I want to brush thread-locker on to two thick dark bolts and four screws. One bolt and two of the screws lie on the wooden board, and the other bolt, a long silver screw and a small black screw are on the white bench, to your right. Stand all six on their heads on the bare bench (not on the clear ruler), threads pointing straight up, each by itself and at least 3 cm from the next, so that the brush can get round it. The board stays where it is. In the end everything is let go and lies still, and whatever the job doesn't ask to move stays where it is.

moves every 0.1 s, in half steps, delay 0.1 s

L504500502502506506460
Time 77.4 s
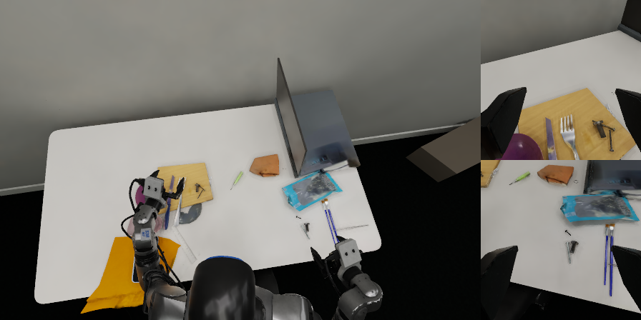C568 R562708272468560573593506536082e562705211 L446715326528533590595500470082e437718248

L507502502503510513460
L514506504507522529465
L521508506510532539484
L528510507515544553494
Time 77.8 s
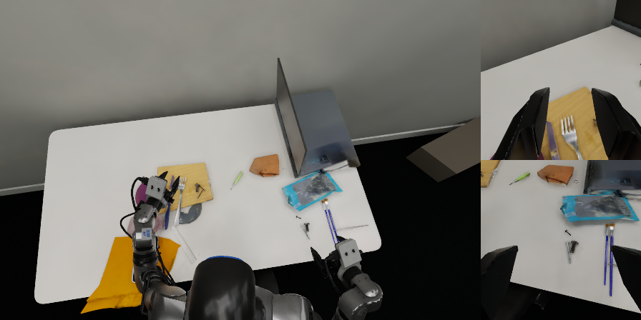C568 R562708272468560573593506536082e562705211 L449715326535534587590514459033e434716247

L535512509516552561500
L534516508519554566500
L534518508519556566500
L531518508518556569500
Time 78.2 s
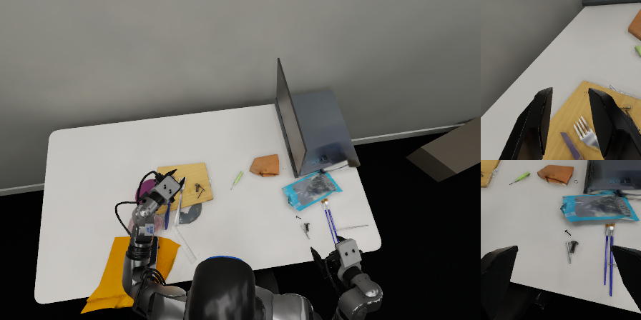C568 R562708272468560573593506536082e562705211 L455717327548540578565544438032e429711248

L529520506518554569500
L524524503518554569500
L521526503517554570500
L517528501517552570500
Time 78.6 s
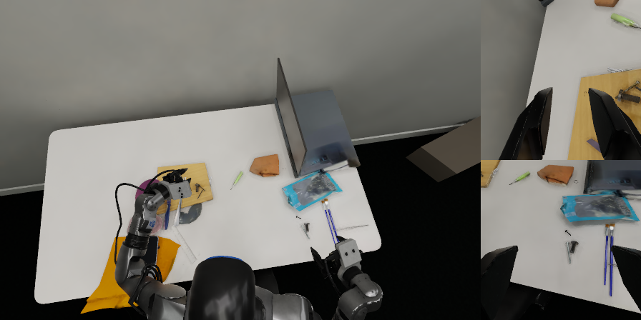C568 R562708272468560573593506536082e562705211 L461720328554553566518569430032e426705253

L514530501517552570500
L510534499517552570500
L507534499515552572500
L502536496514550573500
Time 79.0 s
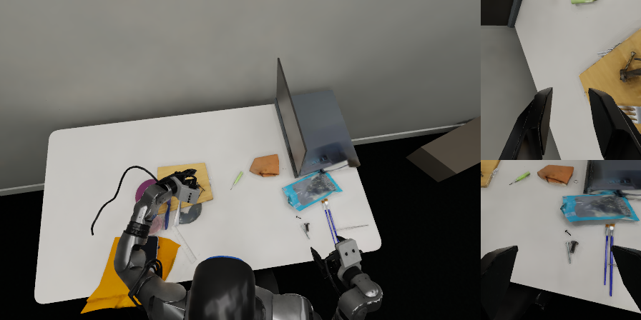C568 R562708272468560573593506536082e562705211 L465725328548570553458571444032e428699261

L499536496514550573500
L498540494514550573500
L495542494514550573500
L489544491513550572500
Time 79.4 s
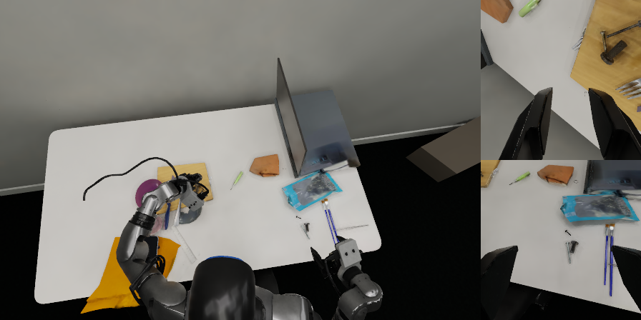C568 R562708272468560573593506536082e562705211 L466731326532582547420550467032e430696265

L486544491513550569500
L484544490509542559500
L483544493508536549500
L489534499507522532500
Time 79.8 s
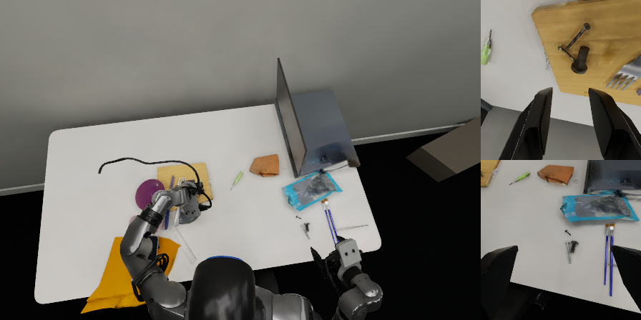C568 R562708272468560573593506536082e562705211 L464741323513589544401516496032e432695268

L493526504506514519500
L497514508505506509500
L497508508
L497502508
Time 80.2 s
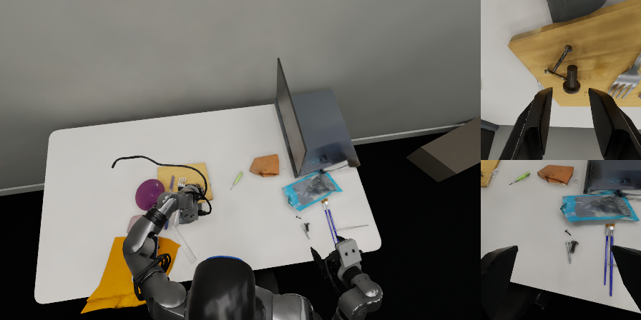C568 R562708272468560573593506536082e562705211 L463746322507589544400504506032e433696269

L497496508
L498492510
L498492510
L498492510
L498492510
L498492510
L498492510
L498492510
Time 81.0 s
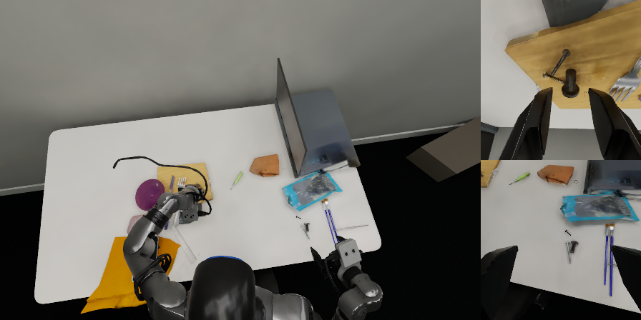C568 R562708272468560573593506536082e562705211 L463747322506589545400504506032e434697269

L499494508
L500494506
L501494504
L501494504
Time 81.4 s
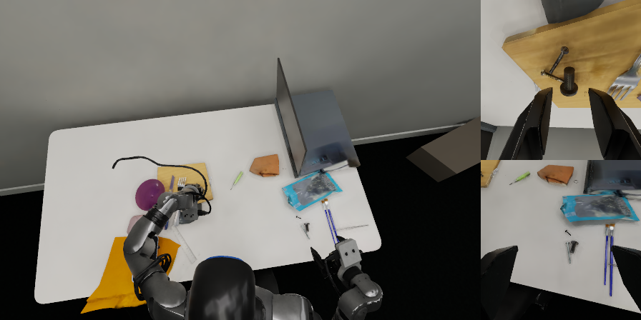C568 R562708272468560573593506536082e562705211 L463746323506589545400504505032e434696269

L501494504
L501494504
L501494504
L501494504
L501494504
L501494504
L500496503
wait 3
L500504500500500500486
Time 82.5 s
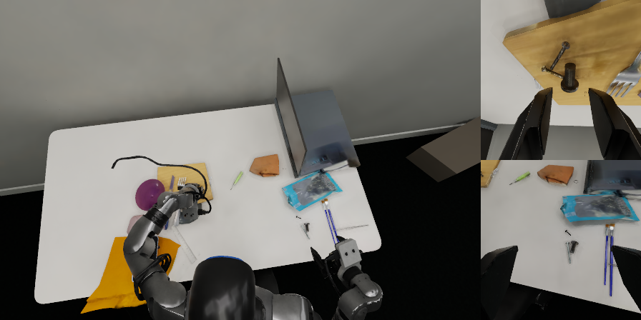C568 R562708272468560573593506536082e562705211 L463746323506589546400504505032e434696269

L501506501500500500486
L501512504500500500492
L503518503
L500522503
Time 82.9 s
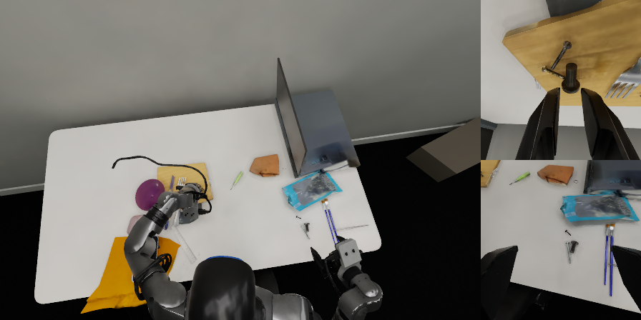C568 R562708272468560573593506536082e562705211 L463747324506589546400505505018e434697269

L500524500
L497524497
L499522496
L499520496
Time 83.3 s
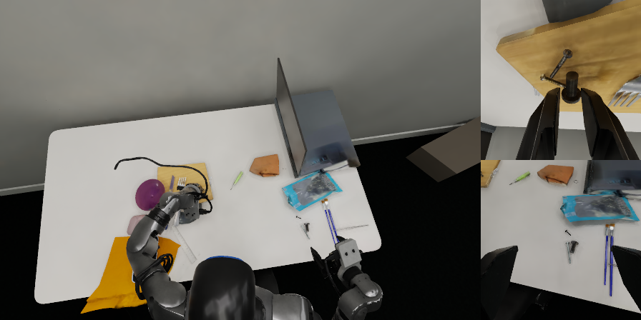C568 R562708272468560573593506536082e562705211 L463750324506588546400505505018e435698269

L500520497
L500518497
L499516496
L498512494
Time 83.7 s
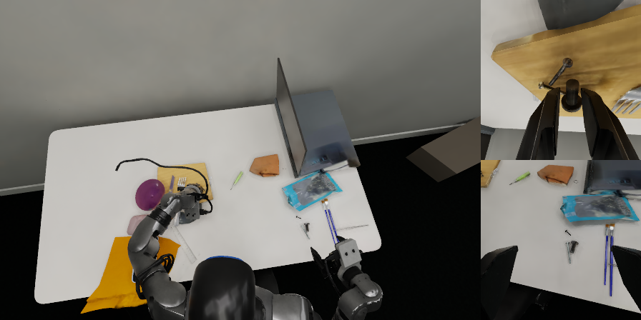C568 R562708272468560573593506536082e562705211 L463752324507588547400505505018e436699269

L499510493
L499510493
L499510493
L499510493
L499510493
L499510493
L499510493
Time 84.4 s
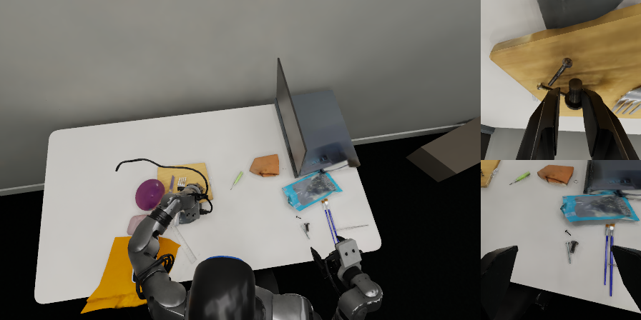C568 R562708272468560573593506536082e562705211 L463752325507588547400505505018e436699269

L499510493
L499510493
L499510493
L499508493
L499508493
L501508492496502501494
L499508493496502501494
L501508492497502500491
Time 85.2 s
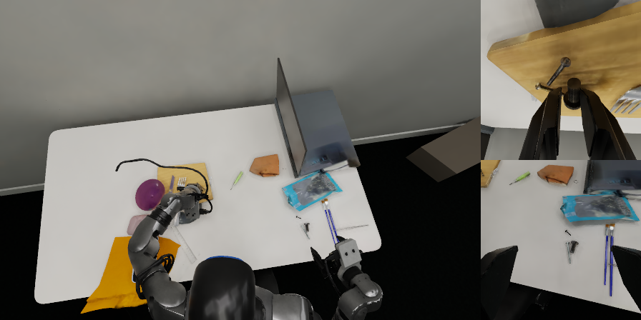C568 R562708272468560573593506536082e562705211 L463752325506588547400504504013e436699269

L502508493497502500492
L505508493497502500494
L503508492496502498495
L503508492496502498495
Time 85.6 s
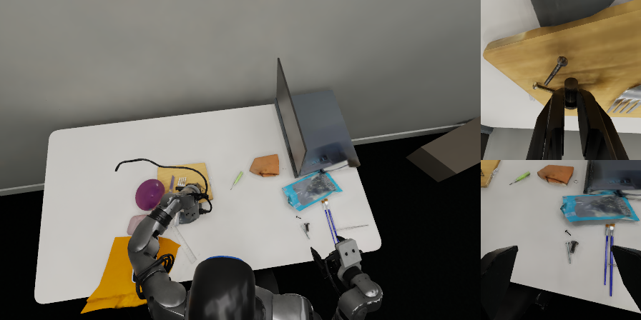C568 R562708272468560573593506536082e562705211 L462752325506588548400504504010e436699269

L505492490497502500504
L505476493
L505456493
L507438502
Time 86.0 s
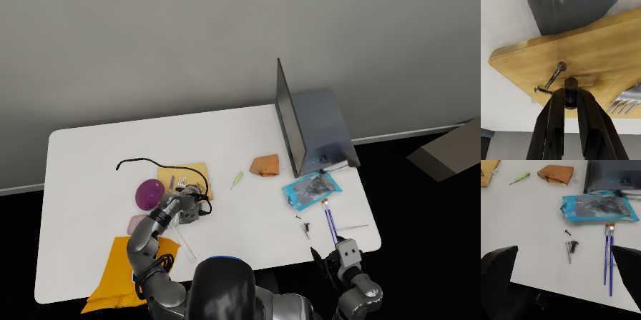C568 R562708272468560573593506536082e562705211 L462751323505589545400503506010e435698269

L507450505
L510472502
L505486503
L504488504
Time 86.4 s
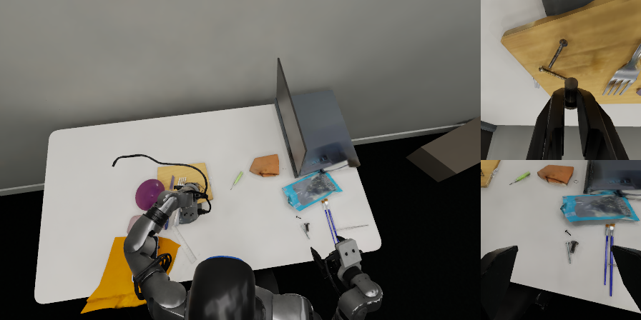C568 R562708272468560573593506536082e562705211 L462746323505589545400503506010e434696269

L504488504
L504488504
L502488506
L502488506
L502488506
L502488506
L502488506
L502488506
L502488506
L504492504
L503494503
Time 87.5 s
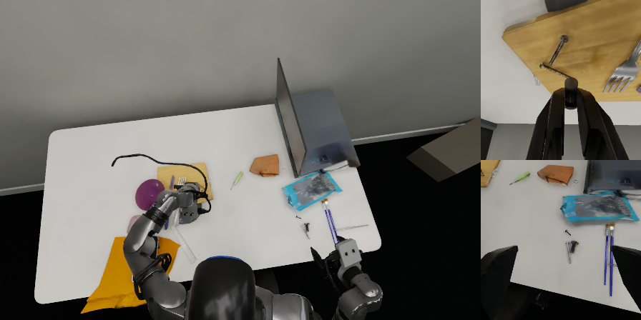C568 R562708272468560573593506536082e562705211 L462745324505589546400503505010e434696269

hold
hold
L508496491493498495500
L514492482489494491500
L529488461476484481500
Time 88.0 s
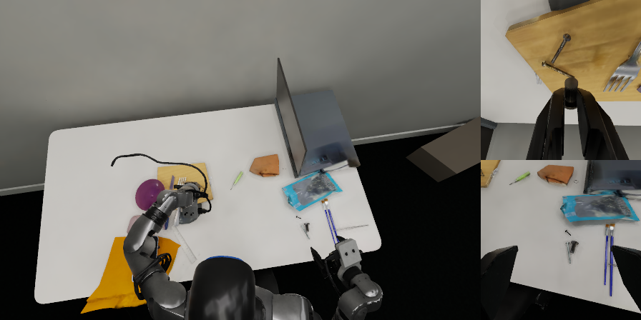C568 R562708272468560573593506536082e562705211 L463744323506589544400505504010e434695269

L543484443465478472500
L561484424450470461500
L573484414442466455500
L579486411436464452500
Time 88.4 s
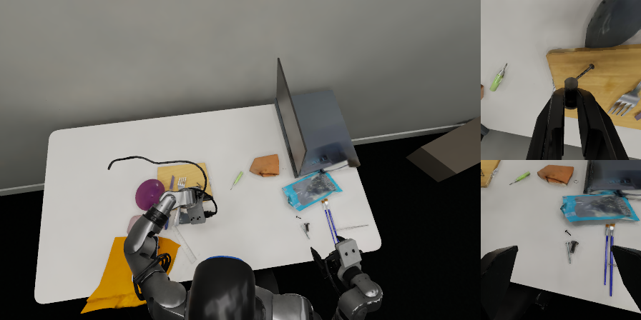C568 R562708272468560573593506536082e562705211 L470741313516596525403519487010e434697269

L579488414435462453500
L580494421433462455500
L580498427435462456500
L579502433433462458500e509524489
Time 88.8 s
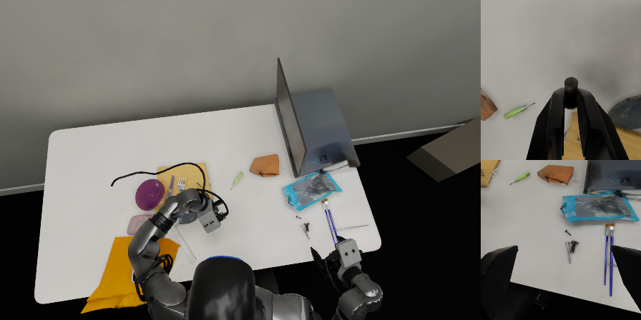C568 R562708272468560573593506536082e562705211 L486740297543590491420533451010e436702267

L579504436433462458500e509526486
L579512436432464459500
L580516437432464459500
L576518447433462460500
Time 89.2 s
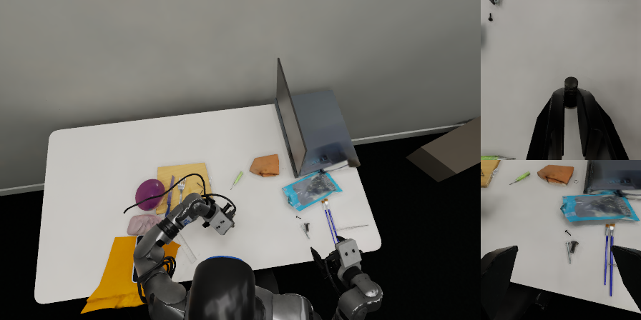C568 R562708272468560573593506536082e562705211 L500742286567568471442525422010e439709263

L574520454434462462500
L562522464445468468500
L550524472456474475500
L531526484471484485500
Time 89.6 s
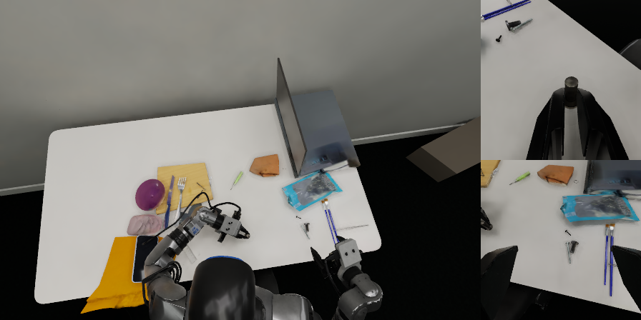C568 R562708272468560573593506536082e562705211 L511746279585542468463504407010e444716258

L521524487482490489500
L510524491492496494500
L506522489
L505518490
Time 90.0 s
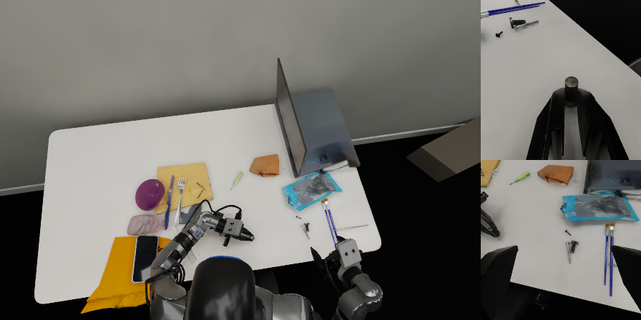C568 R562708272468560573593506536082e562705211 L513749279588536470468499405010e447719257

L504516489
L504516486
L504516486
L504516486
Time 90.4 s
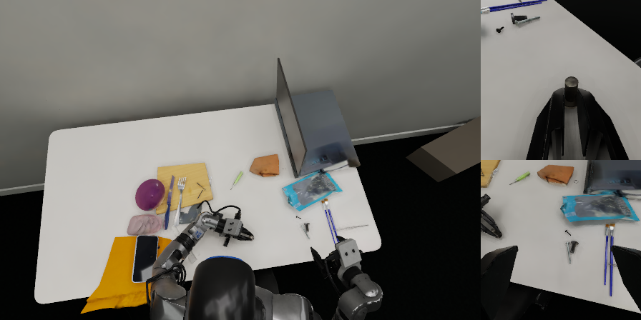C568 R562708272468560573593506536082e562705211 L513751279589536471469499405010e448719256

L504514486
L507510486
L507510486
L504508486
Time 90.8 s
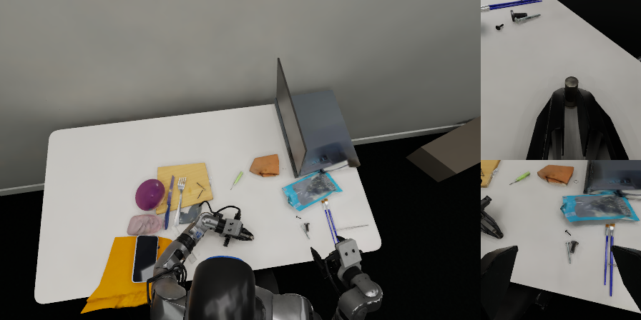C568 R562708272468560573593506536082e562705211 L513753279589535471469500405010e449719257

L504508486
L504508486
L502508485
L502508485
L502508485
L502508485
L502508485
L502508485
L502506487
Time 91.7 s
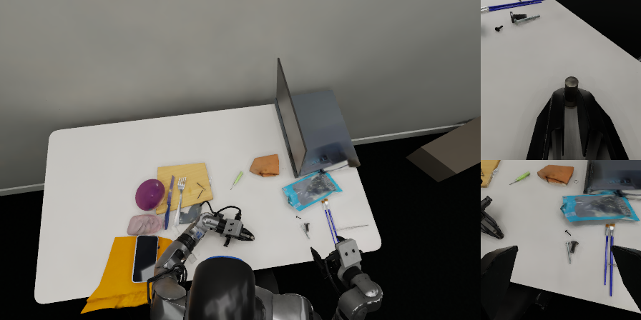C568 R562708272468560573593506536082e562705211 L514753279589535471469500405009e449719257

L502506490
L499506493
L499506493
L499506496
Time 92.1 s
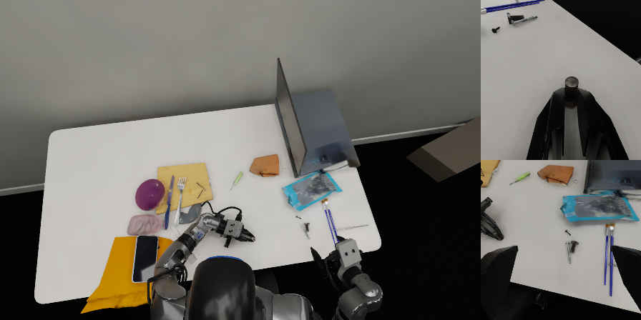C568 R562708272468560573593506536082e562705211 L514753278589534470468500405009e449719257

L499506496
L499506496
L498506494
L499506496
L499504496
L499506496
L499506496
L497504497
L497504497497500503517
L497502497497500503517
L496496501500500500510
L493496504
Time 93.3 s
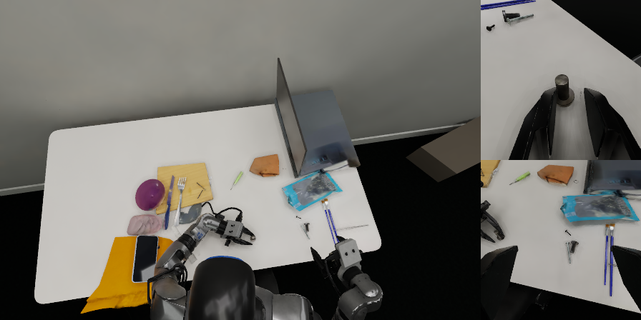C568 R562708272468560573593506536082e562705211 L514753277588535469467499406025e449719256

L480490507
L470484511
L459470529497490500500
L456458541496484498500
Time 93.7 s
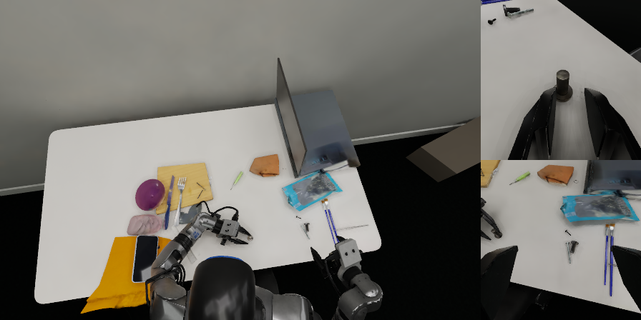C568 R562708272468560573593506536082e562705211 L509753278587537469468498405025e446718256

L456444565492466499500
L460438581487452503500
L465432600481436506500
L471430609480426507500
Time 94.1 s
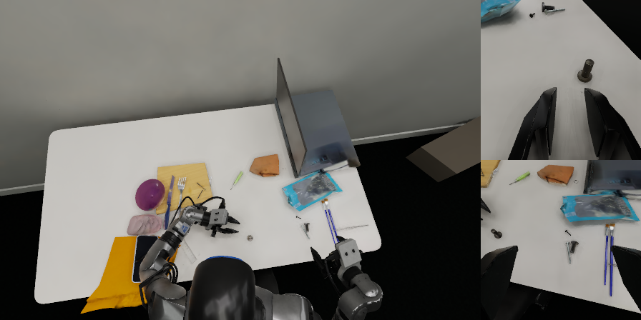C568 R562708272468560573593506536082e562705211 L501746289590540486489490401025e439715256

L472432610477420507500
L469436607477418507500
L465442600475418508500
L461448595477418510500
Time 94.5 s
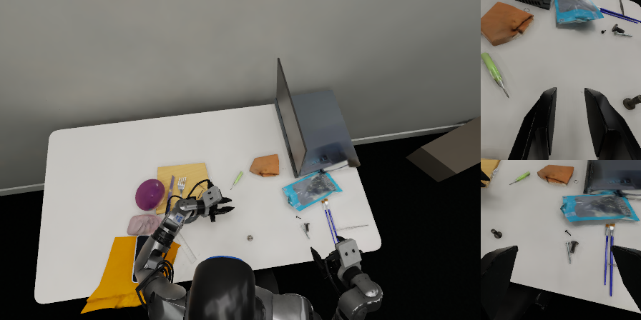C568 R562708272468560573593506536082e562705211 L495736311583549528544476413025e438712259

L459456584475420508500
L455462579474420510500
L452470569474418510500
L448478562472418511500e603498538
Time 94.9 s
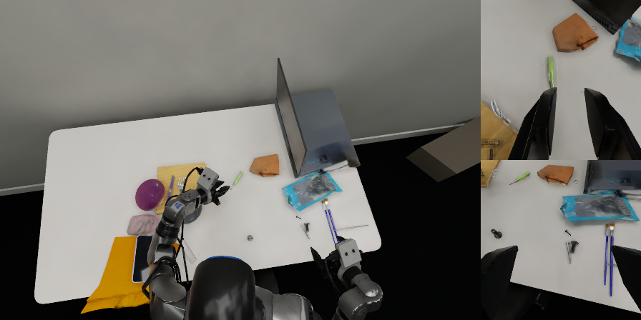C568 R562708272468560573593506536082e562705211 L490730323562559553577470443025e446712264

L442492549472418511500
L436500543471416512500
L431512531469414514500
L436516522469416514500
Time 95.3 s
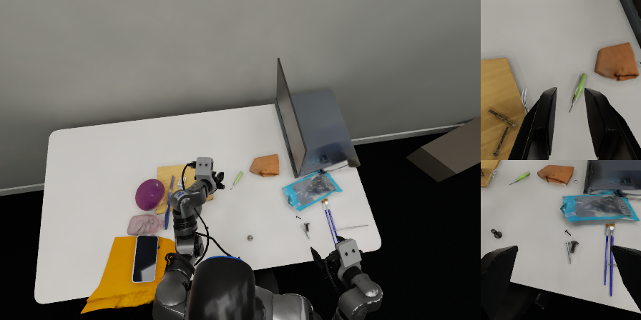C568 R562708272468560573593506536082e562705211 L484728332529571564595469491025e465710269

L437526507469416514500
L441530499469418514500
L447540485471420512500
L449544476471422512500
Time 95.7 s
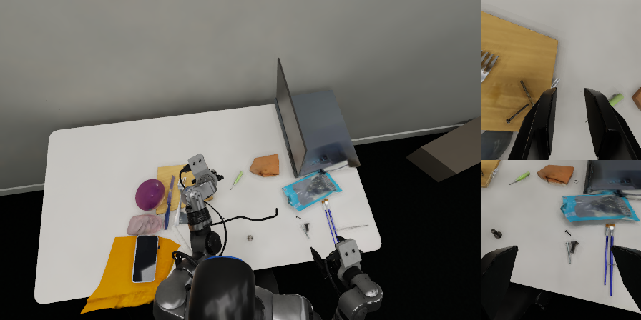C568 R562708272468560573593506536082e562705211 L474734332494585553588480543025e477706270

L458546473478434511500
L465542475482446510500
L480532486491466508500
L489524494495482507500
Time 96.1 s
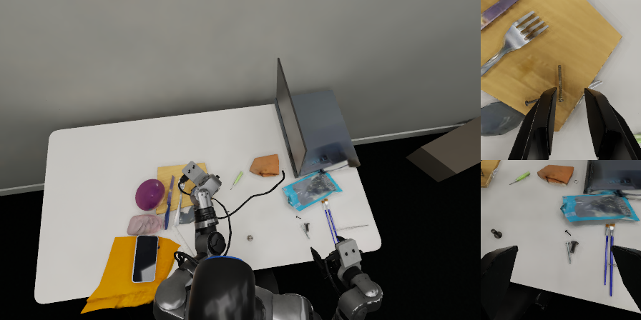C568 R562708272468560573593506536082e562705211 L467744327473591532566493575025e479705270

L496512501502494506500
L497502505504498504500
L498492510504500504500
L501486513507502505500
